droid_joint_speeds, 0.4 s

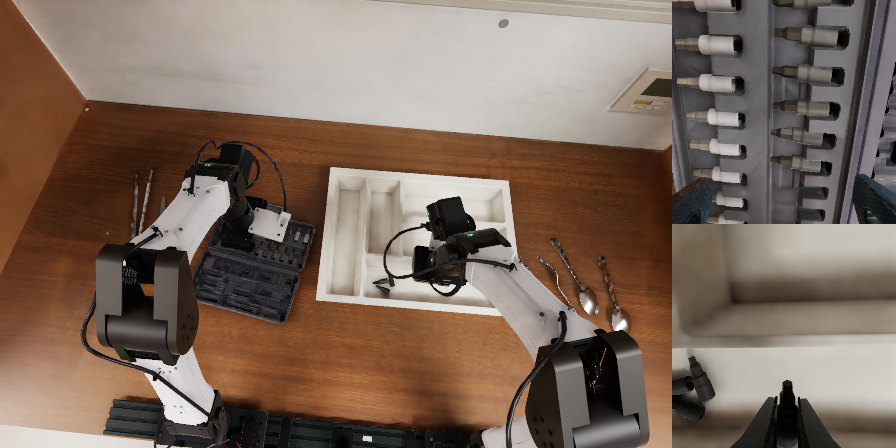R joints 17 100 65 -43 0 18, 334 -145 66, 18 6 -98, -2 -100 -7, 11. L joints -1 112 82 -56 4 96, 379 237 67, 6 -8 -100, -99 11 -7, 68. Camera 58 35 845, 43 3 -90, 10 -99 2

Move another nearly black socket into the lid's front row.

[-0.07, 0.18, 0.33, -0.18, -0.68, -0.20, 0.95, -0.07, -0.15, -0.09, 0.07, 0.58, -0.32, 0.27]
